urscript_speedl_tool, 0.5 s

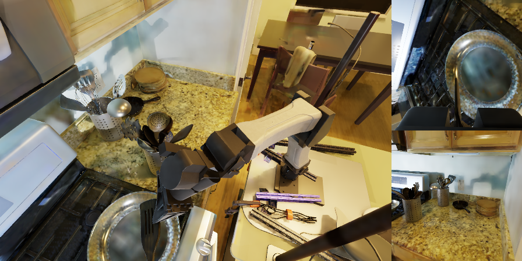R -93 477 139, -71 71 -6, 66 69 29, 5. Camera 704, 0 75 67, 100 0 0

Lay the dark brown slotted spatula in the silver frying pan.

speedl(in_tool([0.005, 0.020, 0.110, -0.06, -0.21, 0.19]), a=5)
rq_move(255)
